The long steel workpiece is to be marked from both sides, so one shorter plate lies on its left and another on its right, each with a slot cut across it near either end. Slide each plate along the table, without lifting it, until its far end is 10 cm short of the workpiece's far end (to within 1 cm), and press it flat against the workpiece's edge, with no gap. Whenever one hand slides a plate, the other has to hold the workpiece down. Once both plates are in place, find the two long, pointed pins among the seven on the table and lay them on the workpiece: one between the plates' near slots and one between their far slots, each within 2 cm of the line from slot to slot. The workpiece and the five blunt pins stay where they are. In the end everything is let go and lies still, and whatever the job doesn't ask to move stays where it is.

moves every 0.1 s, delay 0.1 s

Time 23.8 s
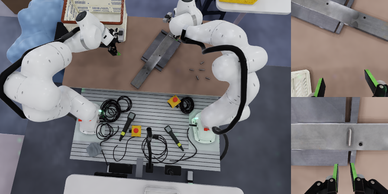C576 R565776423501600499546500589028e603663321 L462761396541591500501500400088e398655292

R549498443501487501500
R548500444500486501500
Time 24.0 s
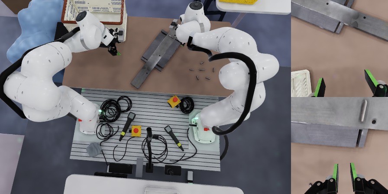C576 R575776411501600499538500593028e607658309 L462761396541591500501500400088e398655292

R549503444501486501500
R550506443501487501500
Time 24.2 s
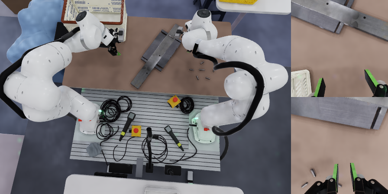C576 R585777399501600499528501596028e609655297 L462761396541591500501500400088e398655292

R548507443501487501500
R543511449500488501500
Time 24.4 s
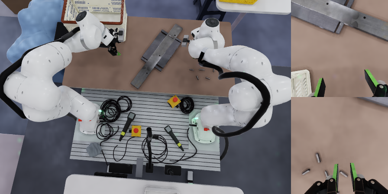C576 R595778387501600500518500598028e612654286 L462761396541591500501500400088e398655292

R539513456500489500500
R526516472500492500500
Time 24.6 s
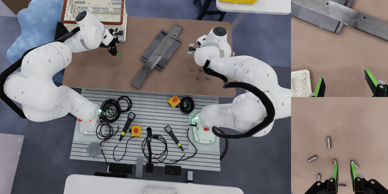C576 R602781377500600499510501599028e613654277 L462761396541591500501500400088e398655292

R515516483501496500500
R505510495
